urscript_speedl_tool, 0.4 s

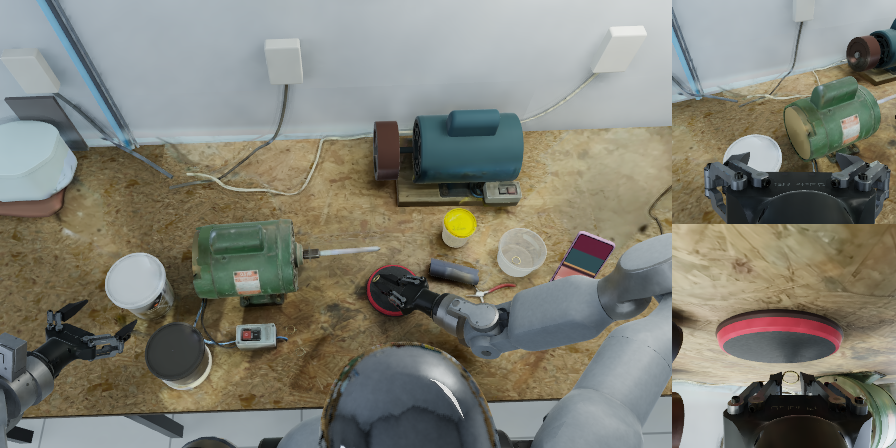R 77 1175 487, -70 46 55, -62 0 -79, 21. L -420 930 332, 28 60 75, 93 1 -36, 102. Camera 1210, -2 88 48, 100 2 0

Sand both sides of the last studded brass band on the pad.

speedl(in_tool([0.016, -0.001, 0.010, 0.01, -0.13, 0.02]), a=5) # right
rq_move(209) # right
speedl(in_tool([0.000, 0.000, 0.000, 0.00, 0.00, 0.00]), a=5) # left
rq_move(0) # left
